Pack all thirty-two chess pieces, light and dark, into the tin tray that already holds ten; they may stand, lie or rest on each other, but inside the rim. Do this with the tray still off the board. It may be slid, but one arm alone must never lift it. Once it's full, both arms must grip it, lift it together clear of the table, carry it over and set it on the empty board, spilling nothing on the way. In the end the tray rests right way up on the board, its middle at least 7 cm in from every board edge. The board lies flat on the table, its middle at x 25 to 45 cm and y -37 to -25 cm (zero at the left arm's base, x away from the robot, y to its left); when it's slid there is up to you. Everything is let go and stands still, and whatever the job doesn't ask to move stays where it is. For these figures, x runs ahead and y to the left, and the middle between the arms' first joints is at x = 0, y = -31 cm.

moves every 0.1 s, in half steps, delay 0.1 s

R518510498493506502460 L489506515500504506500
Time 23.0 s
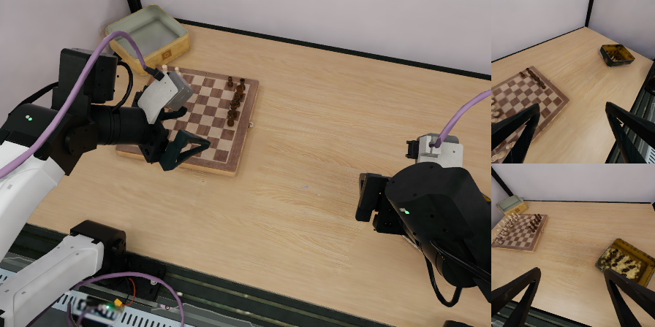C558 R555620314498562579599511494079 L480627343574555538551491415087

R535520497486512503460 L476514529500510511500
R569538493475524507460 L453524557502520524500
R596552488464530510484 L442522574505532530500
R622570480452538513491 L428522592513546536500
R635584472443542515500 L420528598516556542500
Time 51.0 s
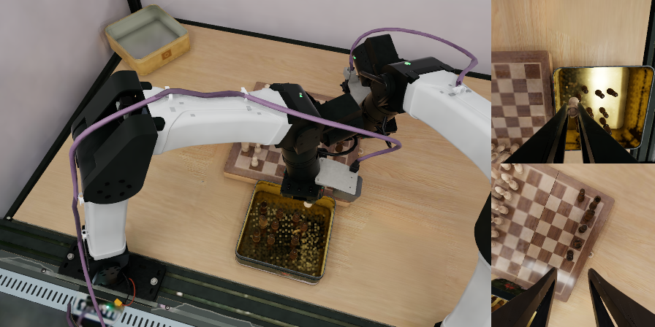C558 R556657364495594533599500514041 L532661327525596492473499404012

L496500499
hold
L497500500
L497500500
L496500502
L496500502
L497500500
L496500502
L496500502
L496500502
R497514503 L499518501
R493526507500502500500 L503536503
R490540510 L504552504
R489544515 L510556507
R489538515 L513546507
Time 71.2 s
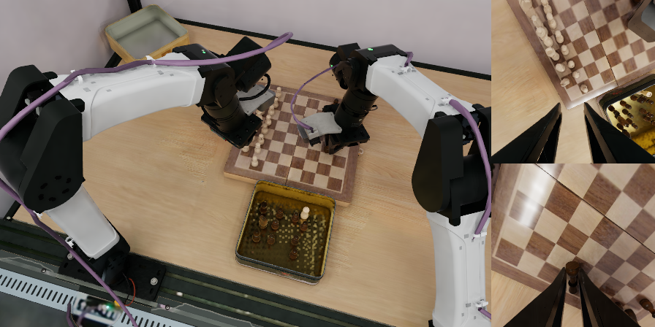C558 R550674365486599495472501596015 L499657359521596521575498434028

R503414491
R505384477
R508396420494508500490
R509414369492516500490
R509440323492528500490
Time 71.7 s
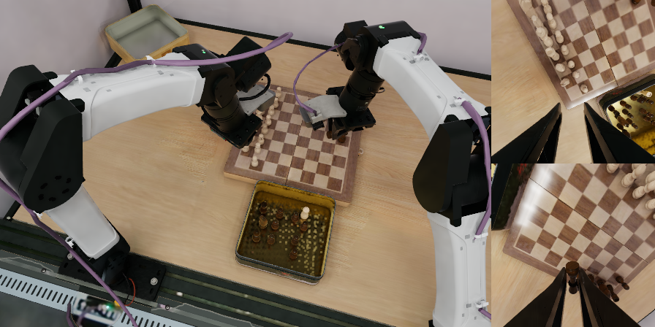C558 R551663359486599492474505596015 L499657359521596521575498434028

R496438330506538505490
R460452351514542508490
R431470365514546508490
R393486392512548508490
R368494407509552508490
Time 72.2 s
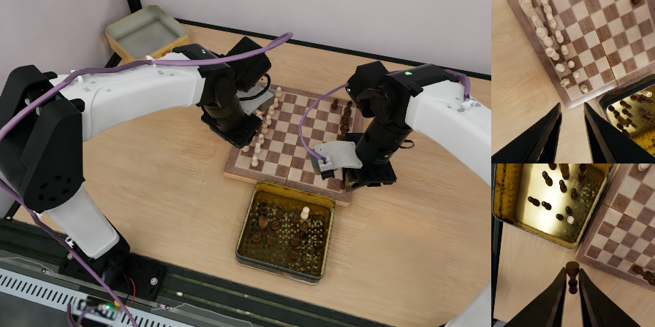C558 R543655324485599494493505600015 L499657359521596521575498434028

R354494422507556510490
R353494426507560510490
R370498434507560510490
R383500441507558507490
R418522462509546505490
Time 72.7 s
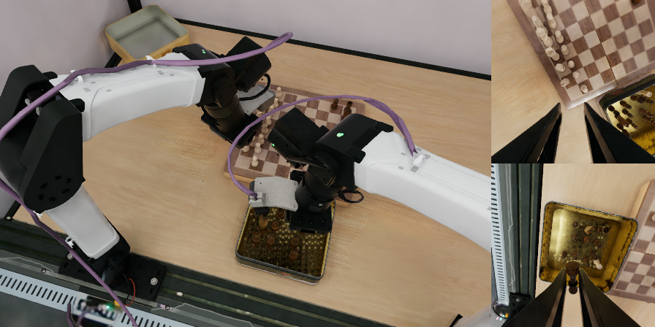C558 R516656307481598499515504599015 L499657359521596521575498434028

R441542478509536503490
R469550498507526501490
R485548505506520500490
R492526512507514501490
R492512509509510503490
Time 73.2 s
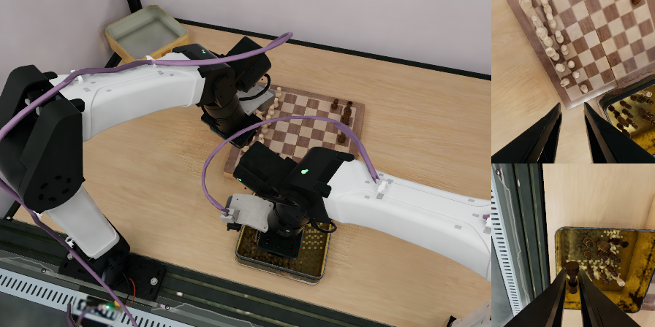C558 R511663305481598500526505597015 L499657359521596521575498434028

R493504507509506503490
R497504506508506500490
R500506503507504498490
R500506503507504498490
R500506500507504498490
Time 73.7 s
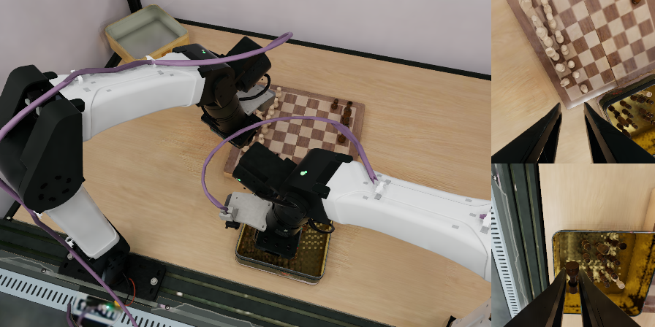C558 R511663306480598502527504596015 L499657359521596521575498434028

R499504501506504500490
R500504500506504500490
R500504500506504500490
R500504500506504500490
R500504500506504500490
R500504500506504500490
R500502500506502500490
R497498503
R499494504
R499492504
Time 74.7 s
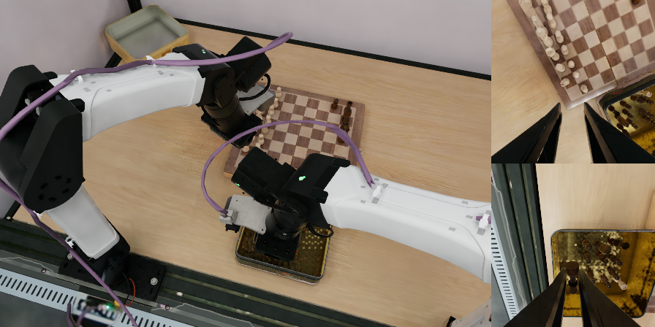C558 R511665306481598503528502596015 L499657359521596521575498434028

R500492503
R500494503
R499494501
R499494501
R501494501
R500494500
R500494500
R500492500
R500492500 L499506513503498500500
R500492500 L499516537506496500500
R500492500 L499522548508496500500
R500492500 L497518544508496500500
R500492500 L498506531507498498500
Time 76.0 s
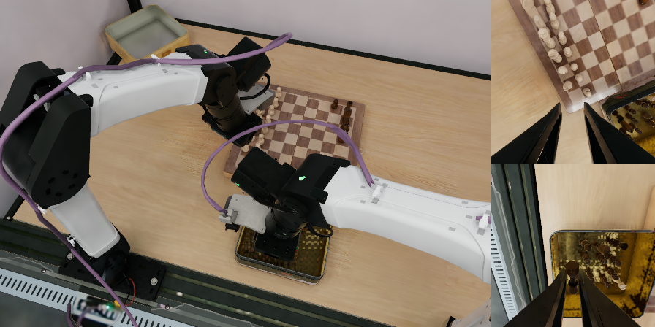C558 R511665306481598504528502596015 L499660363520595522577499436028

R500494500 L499498518507500498500
R500494500 L499498513
R500494500 L498498511
R500494500 L498498511
R500494500 L496498510
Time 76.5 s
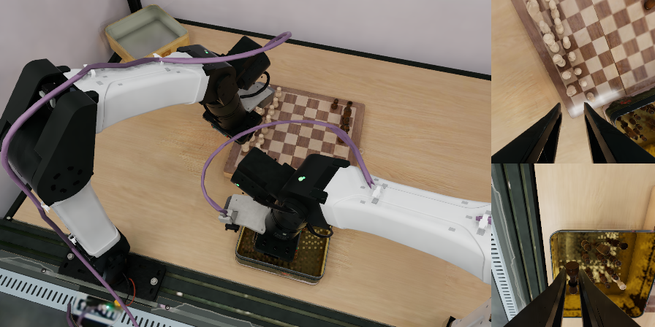C558 R511665306481598504528501596015 L500660363520595523577499436028

R500494500 L496498510
R500496500 L496498510
L496498510
L496498510
L497498509
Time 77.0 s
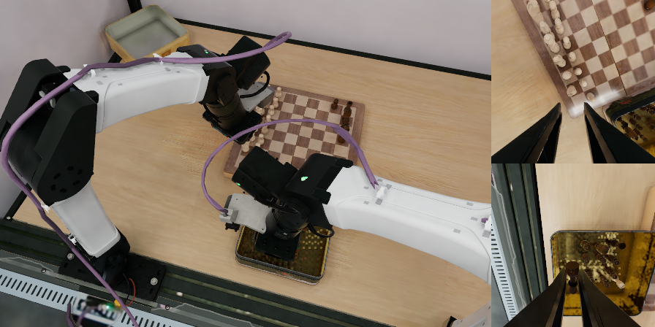C558 R511664306480598505528501596015 L499660364520595524577499436028

L497500506
hold
hold
hold
hold
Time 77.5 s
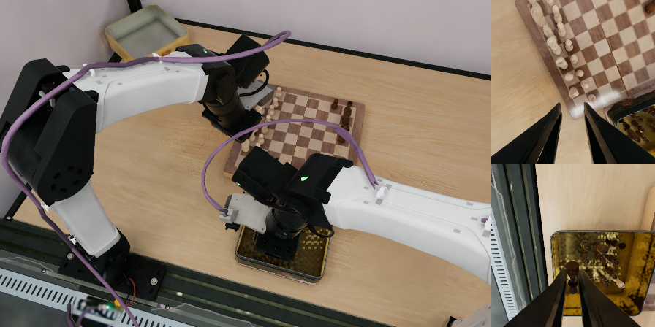C558 R511664306480598505528501596015 L499659365521595525577500436028

R500514500 L501516501
R501528499 L503530503
R501540499 L504546504
R497544500 L501562501
R492538503 L500562500
R489536506 L500554500
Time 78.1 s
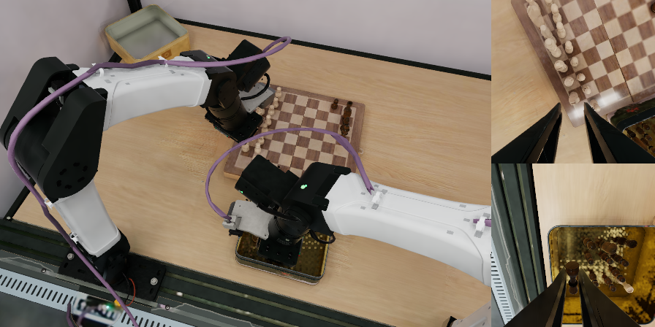C558 R512669305481598504528501596015 L500665366521594525577500436028

R490530507 L501540501
R492530506 L500532500
R496526504 L498526496
R497524503 L495522493
R499522501 L494520492
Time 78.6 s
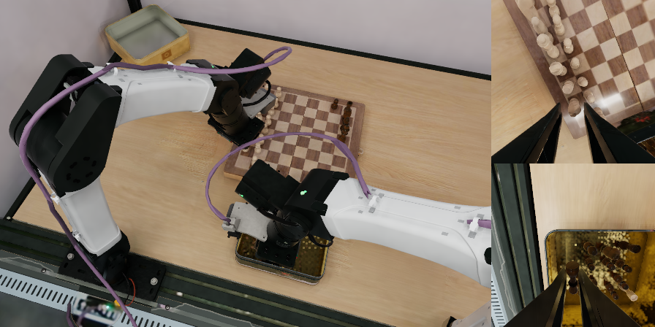C558 R511671305479598506528500596015 L502668367522594527577500436028

R499520501 L493520490
R500520500497502494490 L491520489494502503500
R500522500497502494490 L491520489494502503500
R500520500497502494490 L491520489494500503500
R501520501 L492520488494500503500
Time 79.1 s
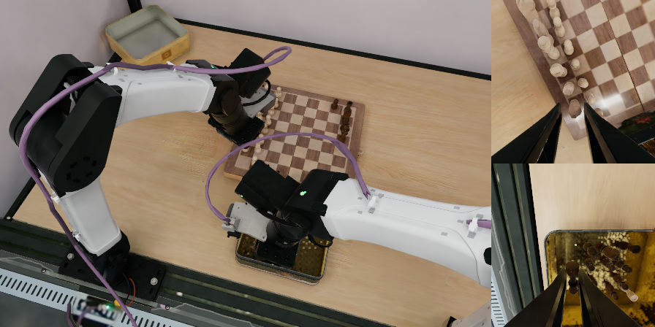C558 R511671305479598506528500596015 L501668368522594527577500436028

R501520501 L492520488494500503500
R501520501 L492520488493500505500
R500520500 L492520488493500505500
R500520500 L494520486493500505500
R501520501 L492518488494500503500
R501520501 L492516488494500503500
R500520500 L494516486494500503500
R500520500 L494516486494500503500
R500520500 L492516488494500503500
R500520500 L492516488494500503500
R501520501 L492516488494500503500
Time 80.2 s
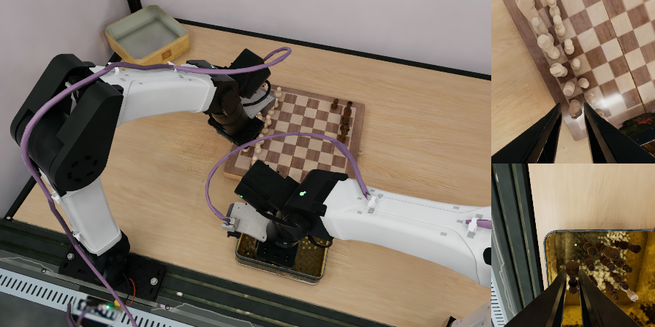C558 R511671305479598506528500596015 L501669368522594527577500436028

R500518500 L494516486494500503500
R499508501 L494516486494500503500
R497502503 L494516489
R497502503 L494514489
L494514489
L494514489
L494514489
L494514489
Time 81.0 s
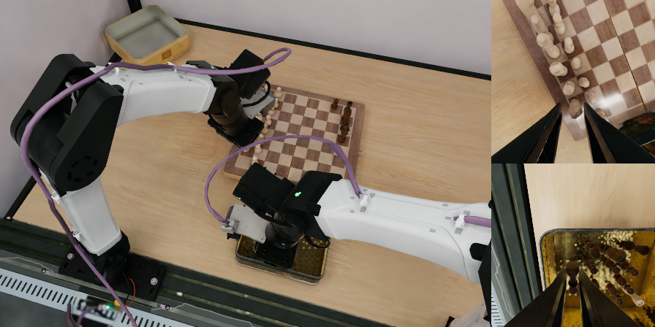C558 R511674305481598505529501596015 L501669367521594526577500436028

L495512490
L498508493
L501504496
hold
hold
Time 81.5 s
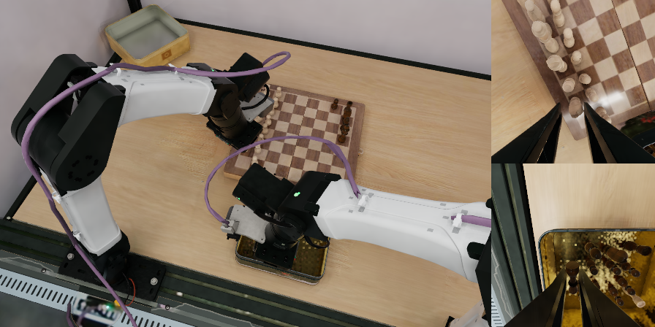C558 R511674305481598505529501596015 L500671367520595525577500436028

R499498501501500501514 L501500499500500500472
R499498501500500500510 L501498499500500500472
R499498501500500500509 L501498499500500500483
L501500499500500500483
L501498499500500500483
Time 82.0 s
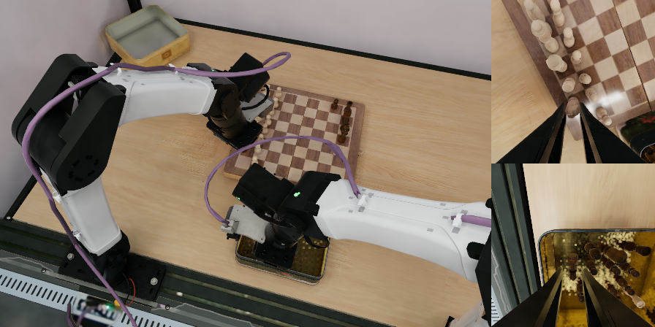C558 R511674305481598505529501596025 L500671367520595525577500436017

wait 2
R499480501
R500464500
R507432501
R516406501
R552400518500510500500 L500478497
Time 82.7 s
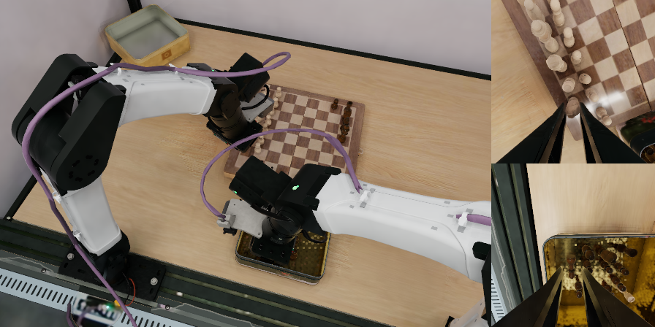C558 R509668307481598505529501596025 L500671367520595525577500436017

R586398536501520501500 L498460496
R625428556503544503517 L495424485
R640456567504560504517 L495390476
R638480568506572505511 L500382438504518496490
R640496564504578504500 L503396399504534496490
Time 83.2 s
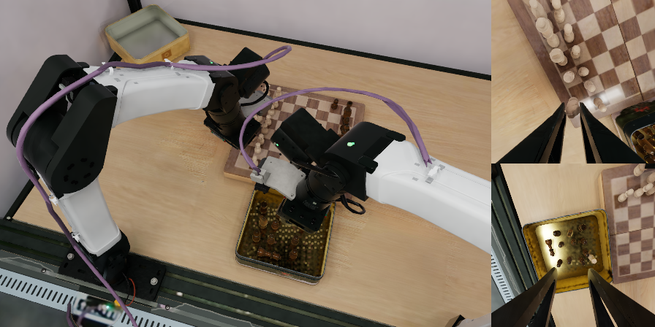C558 R527654319480597514554499584041 L499662364519595523576500435017

R632498576507584507500 L502434363501556501490
R624494587512586508500 L500470344497572506490
R604490605513588509500 L514496344493580510490
R587490618513588509500 L534502349495584509490
R560490638513580509500 L561498360495586506490
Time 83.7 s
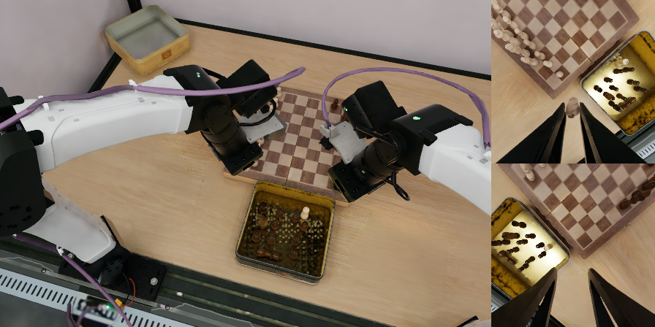C558 R551654335488596525589499545041 L503654338526595515545502410017

R543490654514576508500 L576496368496586504490
R534492646512552505500 L583494375496584504490
R532490633510532504500 L595490383496584502490
R531496608506516503500 L592488392496576499490
R527506585503508500500 L585490399496570499490
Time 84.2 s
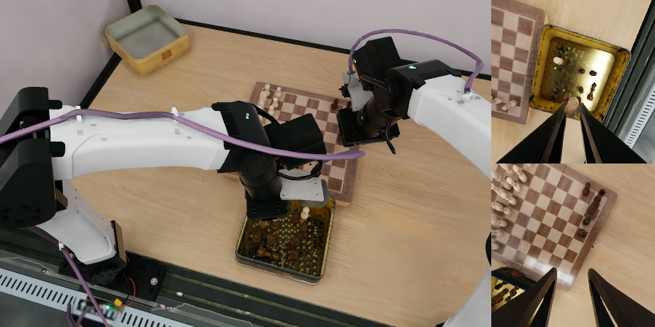C558 R556654366494594534599501514041 L520656312524597498489501401017

R520516549 L565504421497548497490
R514522524 L550516437497528497490
R510516507 L530518462498512496490
R510504504 L525516479498506493490
R510498504 L519506491498502493490
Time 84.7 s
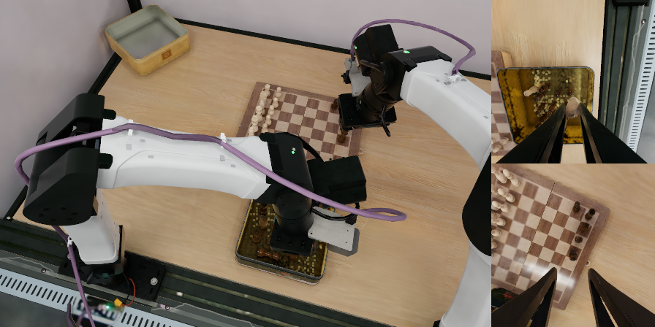C558 R557657370495594533599500513041 L527660303523597494473500404017

R510498504 L513506495
R510498504 L508504494
R510498504 L505502494
R510498504 L504502493
R510498504 L503502494
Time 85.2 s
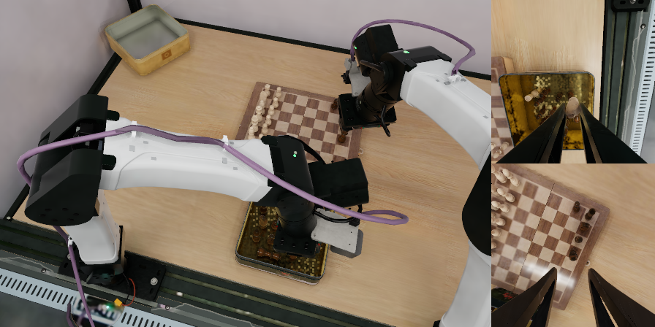C558 R558657370496594533599500513041 L528660303524597494473501404017

R509498503 L503502494
R506498503 L503502494
L503502494
L503502494
L503502494
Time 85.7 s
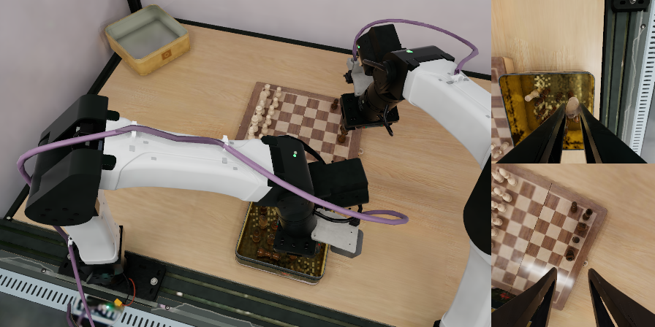C558 R559657370496594533599500513041 L528660303524597494473501404017

L503502494
L503502494
L501502496
hold
hold
hold
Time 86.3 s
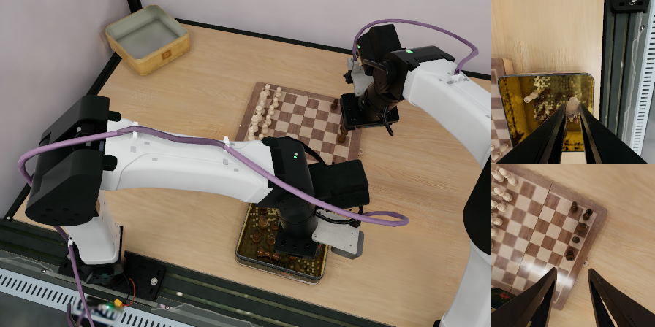C558 R559657370496594533599500514041 L528660302524597494473500404017

hold
hold
hold
hold
R497512503 L500518497
R495526506 L501536496
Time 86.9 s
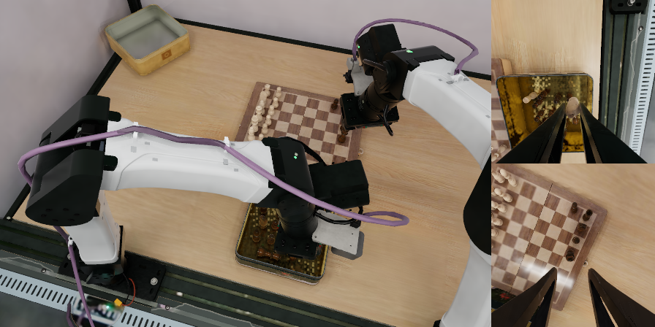C558 R559657371496594534599500514041 L528661302525597493473500404017

R493542507 L501552496
R493558505 L506556497
R493564502 L510544501
R494562500 L513534501501498493490
R494548500 L514520502501500493490
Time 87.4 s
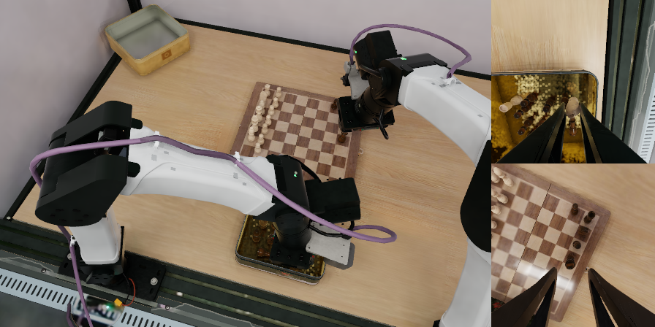C558 R558663373495594535599500514041 L526672301522597493473499404017

R494540500 L514514502501500493490
R494530497 L511506502
R494528495 L509500503
R495526490 L506498503
R497524489494500500500 L504498501
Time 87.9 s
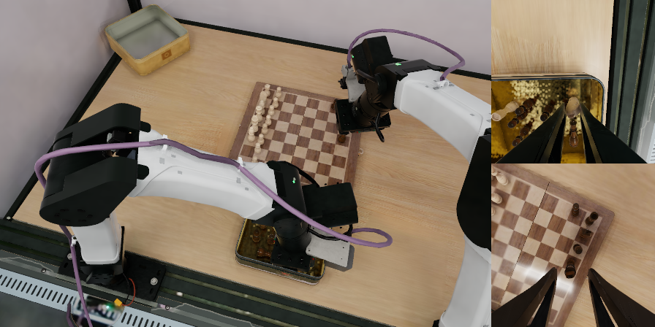C558 R558664374495593536599500514041 L528673301524597493473499404017

R497526489493500499500 L503496503
R497526489493500499500 L503498503
R497524489493502499500
R497524489493500499500
R497522489494500500500
R497522489494500500500
R497522489493500499500
R497522489493500499500
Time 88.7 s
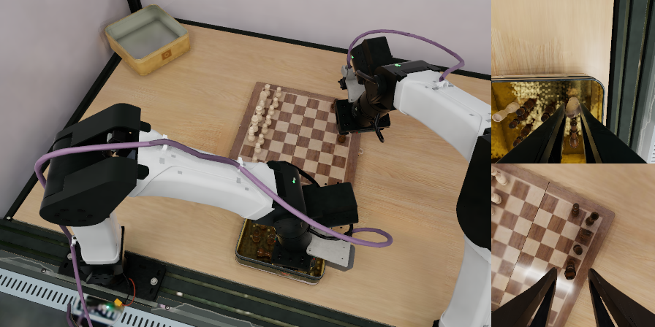C558 R558665374495593536599500514041 L528673301524597493473500404017

R497522489493500499500
R497522489493500499500
R497522489493502499500
R497522489493502499500
R498520487494502500500
R500516489
R500514489
R497512492
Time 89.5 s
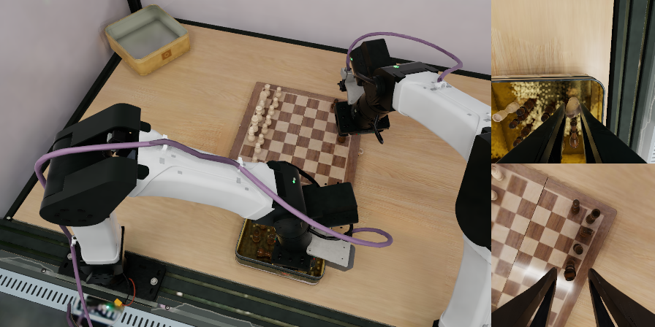C558 R558666374495593535599500514041 L528673301524597493473500404017

R497510492
R497510492
R497510492
R497510492
R497510492
R498510493
R498506496
R500504497
hold
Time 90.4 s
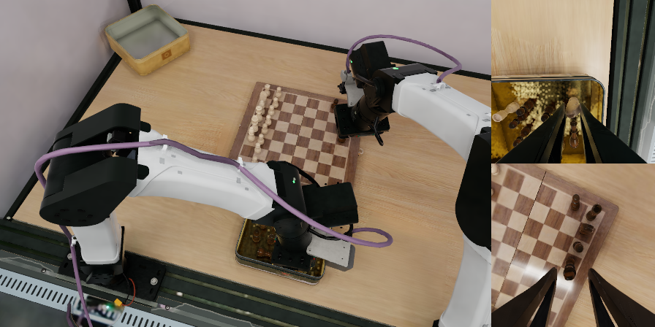C558 R558667373496594534599500513041 L528673301524597493473500404017

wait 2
R499502499500500500460 L500498500500500500514
R499502499500500500460 L500498500500500500510
R500500500500500500475 L500498500500500500509
R500500500500500500485
R500500500500500500485
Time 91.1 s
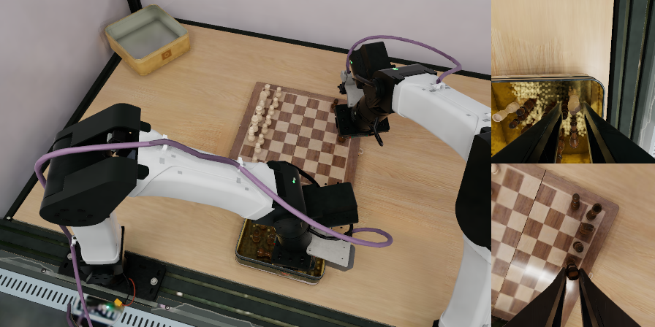C558 R558667373495594534599500513016 L528673301524597493473500404027

R500500500500500500485
L500482500
L500466500
R500480497 L497434503
R500460494 L497404506
R499426483 L474394534500490497500
R499392472 L449394561500480497500
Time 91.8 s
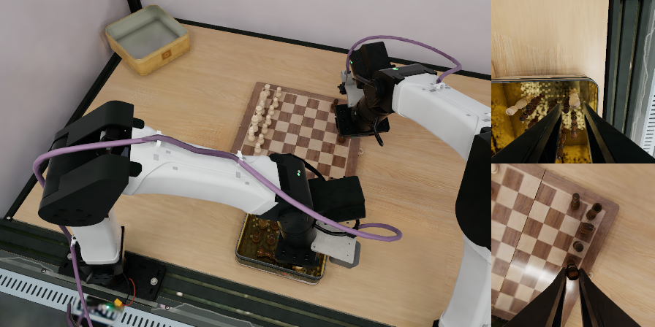C558 R558667372496594533599500513016 L529665301525597493473500404027

R492386432500484500490 L420426595500454500500
R483388392503466500490 L409454610500436500500
R475416357501442499490 L405480611500424500500
R468448337497424497490 L397500611499416501500
R461474342496412496490 L402502614499412501500
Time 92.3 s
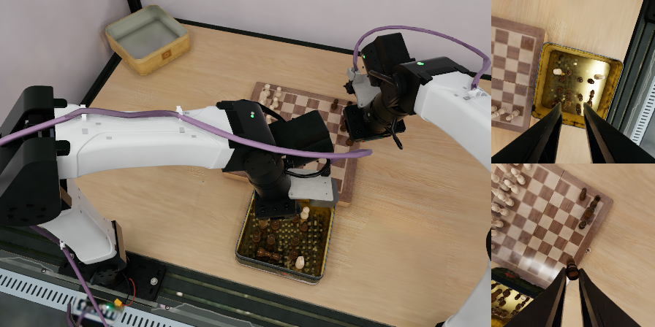C558 R557652355491594532596500529016 L516655322529596503509501400027

R456486345493406496490 L408498617501410499500
R439490351494404497490 L425496625503408497500
R425486354496404499490 L436500628503408497500
R413486359496404499490 L460500637501416496500
R408490361496404499490 L480500642504422496500
